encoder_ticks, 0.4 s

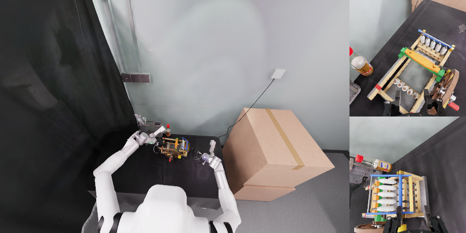R joints 23 32 -15 -89 100 43 -29, 577 -190 133, 68 50 -54, -6 -69 -72, 40. L joints -77 34 81 -67 -57 36 -31, 609 79 180, 40 -61 -68, -83 -56 1, 44. Camera -54 -29 1213, 69 3 -73, 7 -100 3
2306,2413,1875,1035,3182,2538,1722,40,1172,2440,2965,1291,1403,2453,1692,44

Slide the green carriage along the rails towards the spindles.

2285,2428,1890,1006,3200,2544,1712,45,1170,2441,2965,1291,1403,2454,1691,45
